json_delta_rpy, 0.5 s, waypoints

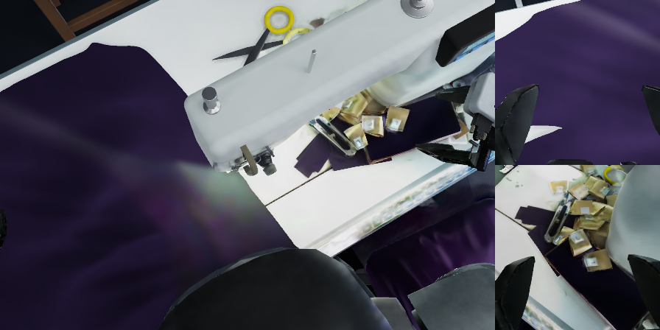R 177 -322 114, 62 47 -63, 60 -80 -2, 75. L 347 293 107, 74 -28 -61, -33 -94 4, 82. Camera 108 4 723, 21 -11 -97, -47 -88 0

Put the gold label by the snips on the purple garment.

{"right": {"position": {"x": 10.3, "y": 37.7, "z": -31.2}, "rotation": {"roll": -10.2, "pitch": 7.3, "yaw": 16.8}, "grip": 0.75}}
